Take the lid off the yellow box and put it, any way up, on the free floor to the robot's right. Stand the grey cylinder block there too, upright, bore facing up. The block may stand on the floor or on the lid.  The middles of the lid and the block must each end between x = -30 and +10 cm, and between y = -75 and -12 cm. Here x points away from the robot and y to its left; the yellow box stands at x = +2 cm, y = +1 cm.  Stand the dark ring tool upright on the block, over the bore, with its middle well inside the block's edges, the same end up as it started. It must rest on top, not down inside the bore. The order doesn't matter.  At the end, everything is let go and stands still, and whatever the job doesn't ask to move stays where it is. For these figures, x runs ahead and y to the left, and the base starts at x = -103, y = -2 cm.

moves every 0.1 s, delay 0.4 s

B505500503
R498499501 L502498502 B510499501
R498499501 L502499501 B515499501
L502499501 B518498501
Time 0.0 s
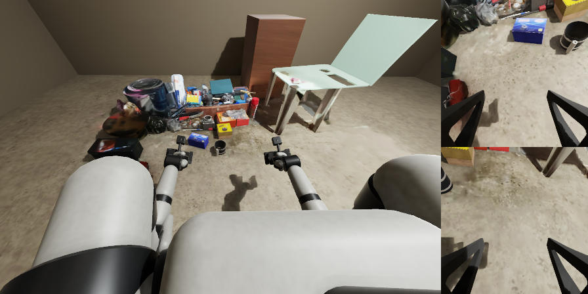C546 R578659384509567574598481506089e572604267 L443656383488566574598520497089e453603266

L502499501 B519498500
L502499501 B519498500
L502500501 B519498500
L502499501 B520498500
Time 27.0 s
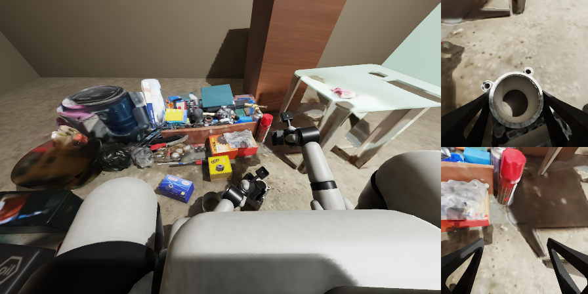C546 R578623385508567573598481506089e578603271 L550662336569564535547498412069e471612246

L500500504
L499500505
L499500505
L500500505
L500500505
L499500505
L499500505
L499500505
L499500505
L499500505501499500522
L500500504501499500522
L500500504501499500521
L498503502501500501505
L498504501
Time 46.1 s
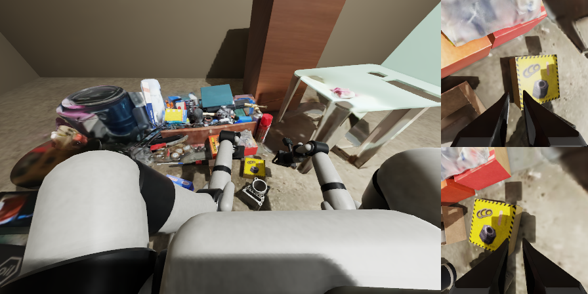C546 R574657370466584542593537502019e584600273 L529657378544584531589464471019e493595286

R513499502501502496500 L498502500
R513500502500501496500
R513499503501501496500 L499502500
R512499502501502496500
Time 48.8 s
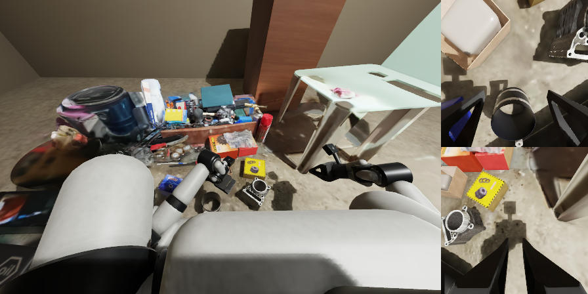C546 R604637341462576552591520538019e608588234 L501656334517597517581496442089e451603264

R512494499502499495500 L495501493500502502500
R512494499502499495500 L496501493
R511494500503498495500 L496501492500502502500
R511496501502499495500 L497500495
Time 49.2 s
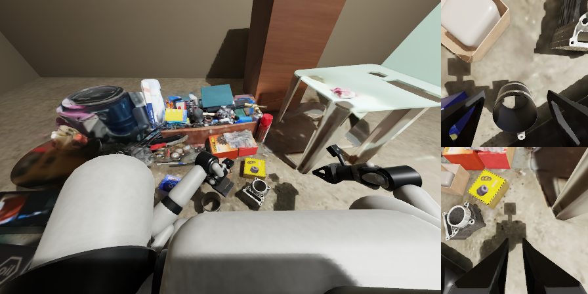C546 R605635339461576552590519540019e608587231 L499656331515597517580498440089e448602263

R510498502501500495500 L498501497
R509497503501500495500
R509497503501500495500
R509497503501500495500
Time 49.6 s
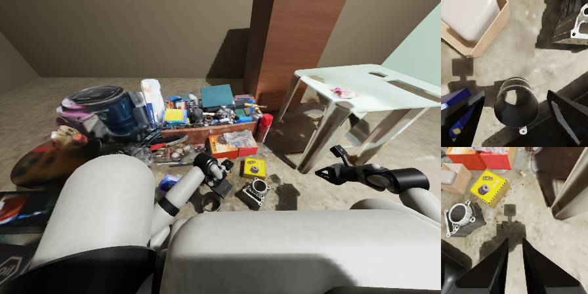C546 R607634338460575553589518542019e608587229 L498655329513598517579500438089e446601263

R509497504501500495500
R509497504501500495500
R506498503501500497500
R506498503501500497500
R506498503501500497500
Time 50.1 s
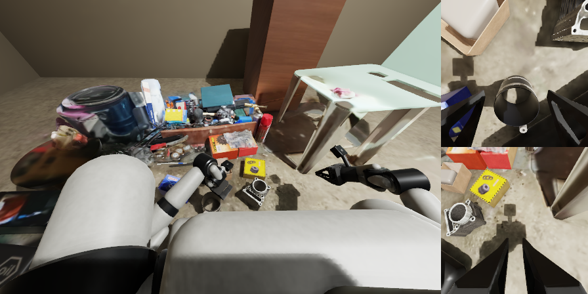C546 R607634337460575553589518542019e608587229 L497655328513598517578500438089e445601262

R506498503501500497500
R506498503501500497500
R506498503502500497500
R504498503
R502500501
R502501500
R502501500
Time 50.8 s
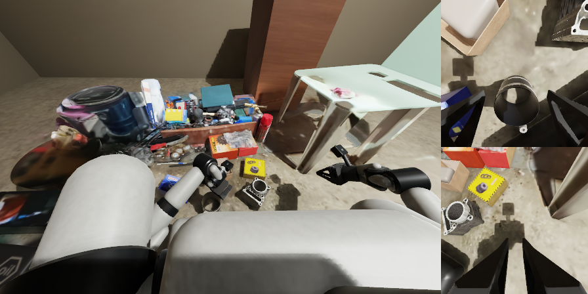C546 R608634338461576553589515543019e608586229 L497655328513598517578500438089e445601262

R503501500
R503501501
R503501501
R502501501
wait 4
L500507499
L500512498
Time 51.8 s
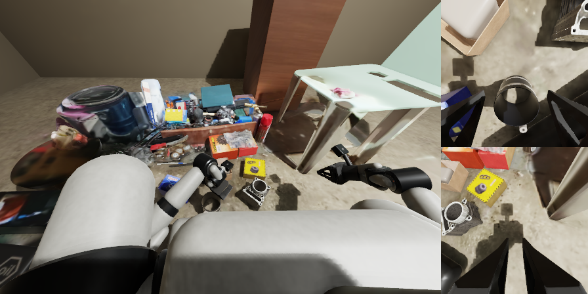C546 R609633338462576553589514543019e608586229 L497655328513598517578500438089e445601262

L498523498
L497528498
L497524498e503504495
L498518499e504506494
L500517498
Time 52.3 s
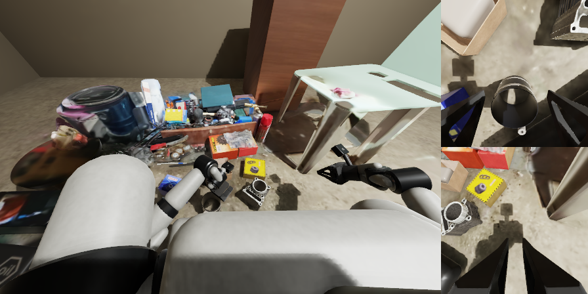C546 R609633338462576553589514543019e608586229 L498657327513598516578500437089e445601262

L501516498
L499513499
L498510498
L497508497
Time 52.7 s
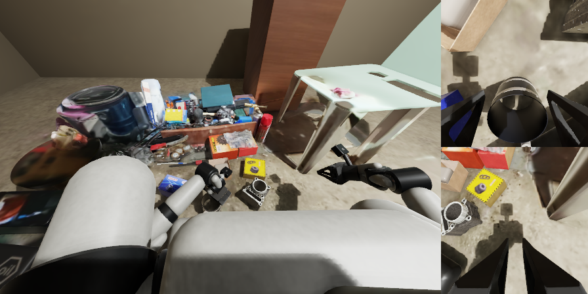C546 R609633338462576553589514543019e608586229 L496666327512598517578501437089e444601261

L496509495
L497509495e501504492
L497508496e502504492
L499506495
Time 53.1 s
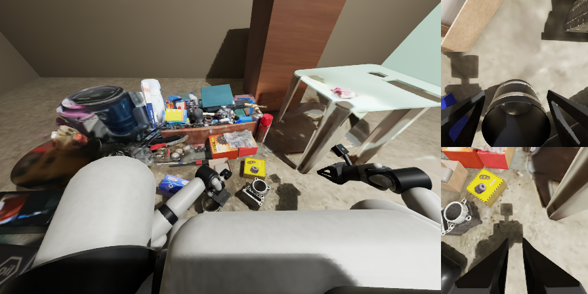C546 R609633338462576554589514543019e608586229 L497669327513598517578501438089e444601260

L500503499
L500503499
L500502499
L500502500
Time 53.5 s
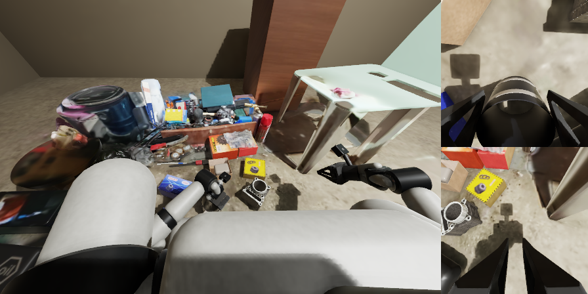C546 R609633338462576554589514543019e608586229 L495672324512598516578501437089e444601258

L500502500
L500502500
L500503500
L500503500
L500502500
hold
L500502500
L500502500
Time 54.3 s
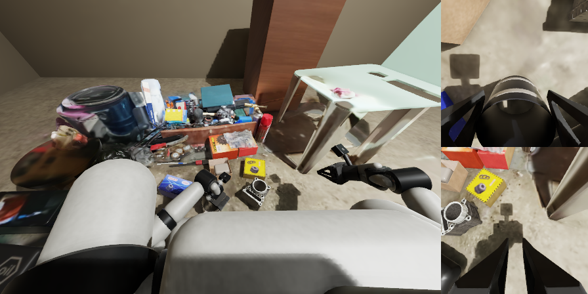C546 R609633338462576554589514543019e608586229 L495672324513598516578500437090e444602257

L500502500
L500502500500500500494
L500502500500500500494
L500502500500500500488
L501501500500500500494
L501501500500500500494
L500501500500500500494
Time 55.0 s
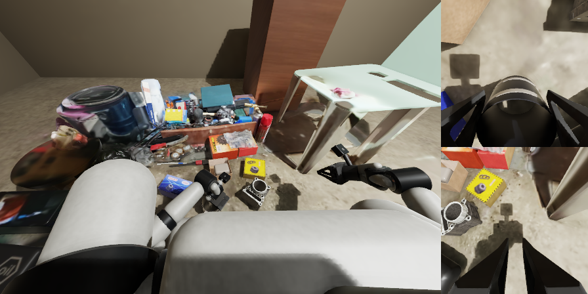C546 R609633338462576554589514543019e608586229 L495672324513598516578500438088e444602257

L500501500500500500504
hold
hold
hold
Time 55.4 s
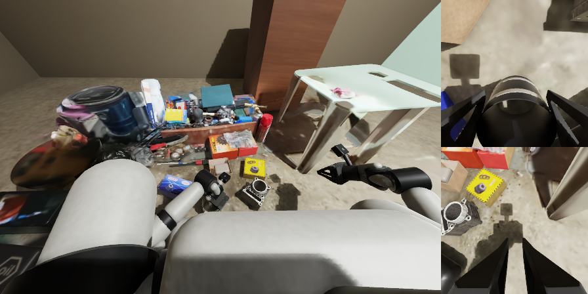C546 R609633338462576554589514543019e608586229 L495672324513598516578500438088e444602257

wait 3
L500494500
L500487500
L500471501
L499460501
L505457505
L510460506501501500500
L520469511501504500500
L527474515502506501500
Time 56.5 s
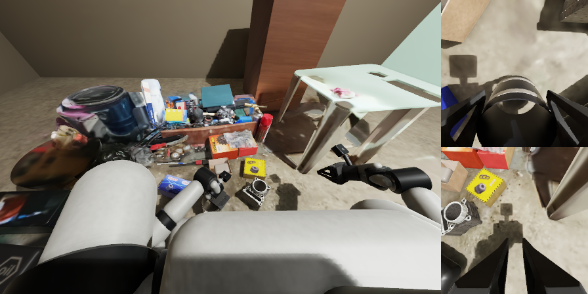C546 R609633338462576554589514543019e608586229 L495665322513598515578499438088e444602257

R500497500 L529479514502505500500
R500498498 L530480514501505500500
R500497499 L530481517502505501500
L533480517502505501500
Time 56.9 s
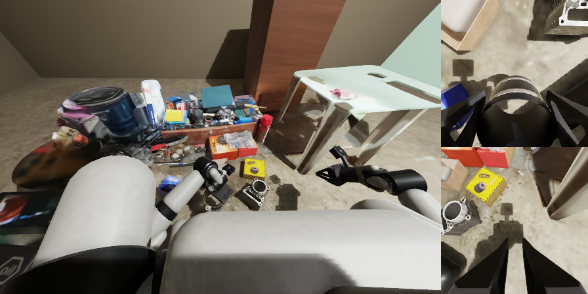C546 R609636338462576554589514543019e608586229 L500655324514598515576499435088e445600262

L534480517503505501500
L533482516502506501500
R501498501 L532483516502506501500
L533487515502506501500
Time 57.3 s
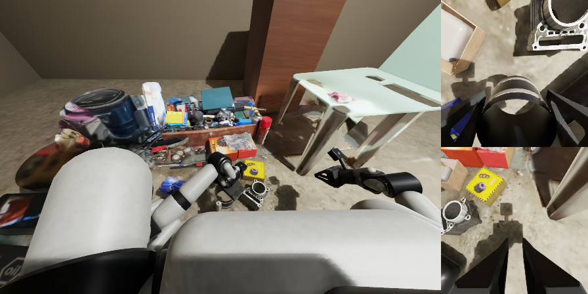C547 R608639339463576554589513543019e607586230 L512654329516598512570497429088e451599273

L537490511501506500500
L532492508501505499500
L533492510502505499500
L535495510502506500500e528489514
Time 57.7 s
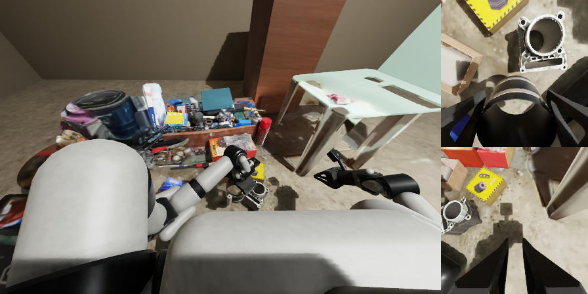C547 R608641339463576553589514543019e606587230 L524652334515598512565499424088e460597282

L532494509502506499500e526491511
L532492507501505499500
L530494507501505500500
L529494508501505500500
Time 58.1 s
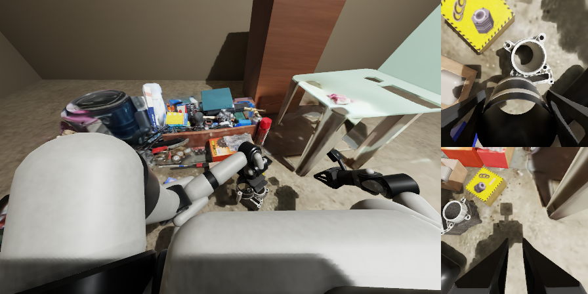C547 R608641339463576553589514543019e606587230 L535652336516598511560499420088e467593288

L520492507502503499500
L515494507502502499500
L513500505501502500500
L514500505501503500500
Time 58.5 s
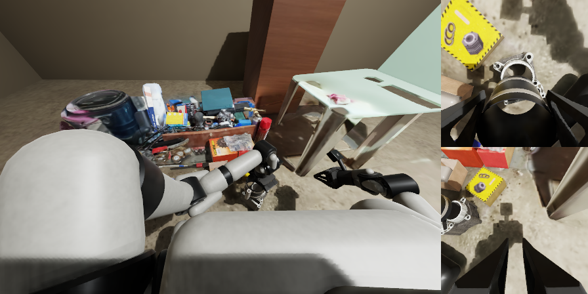C547 R608641339463576553589514543019e606587230 L548653338517598509553499415088e478589293

L511496505
L507497504
L503501503
L501503502
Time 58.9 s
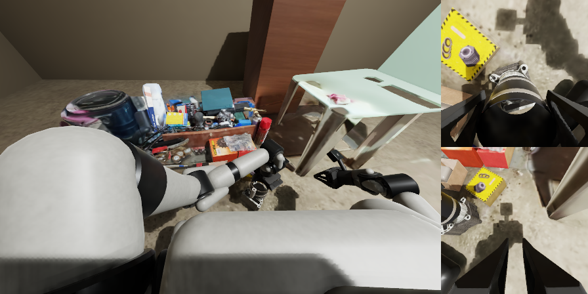C547 R608641339463576553589514543019e606587230 L553653339518598509551499414088e482586295

L502502502
L502501502
L503501502
L502501501
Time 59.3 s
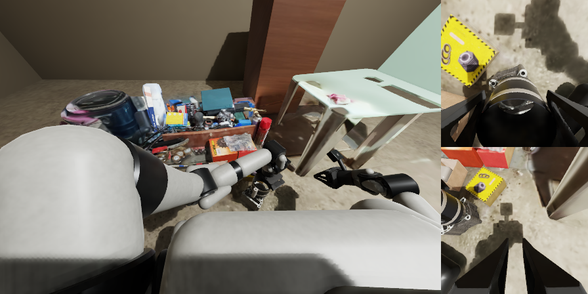C547 R608641339463576553589514543019e606587230 L556655340518598509549499413088e484585296

hold
L499499502
L499499502
L499499501
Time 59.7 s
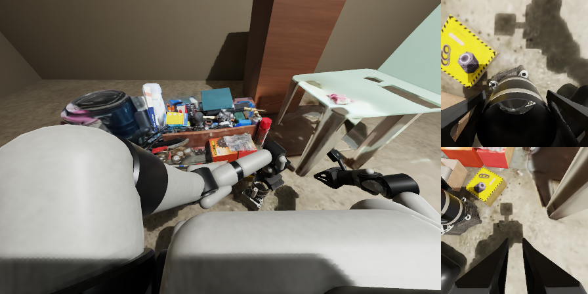C546 R610637336463576554589514543019e609582227 L559651337518598510549500413088e487580294

hold
L499499502e500495503
L500498502e500494503
hold
L500498502
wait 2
